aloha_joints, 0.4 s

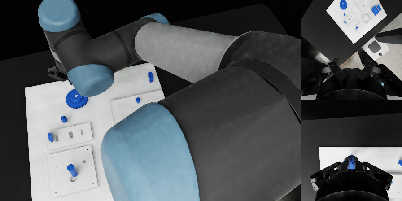R joints -166 -53 89 -136 -90 17, 663 53 61, 17 5 -98, -5 -100 -6, 14. L joints -205 -117 116 -88 -89 18, 326 249 324, 1 1 -100, -69 -73 -2, 85. Camera 149 6 757, 48 -16 -86, -30 -95 1
[-3.580, -2.050, 2.016, -1.537, -1.556, 0.320, 1.00, -2.899, -0.919, 1.552, -2.381, -1.564, 0.293, 0.17]

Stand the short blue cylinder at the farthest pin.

[-3.580, -2.050, 2.016, -1.537, -1.556, 0.320, 1.00, -2.900, -0.904, 1.532, -2.360, -1.562, 0.292, 0.00]
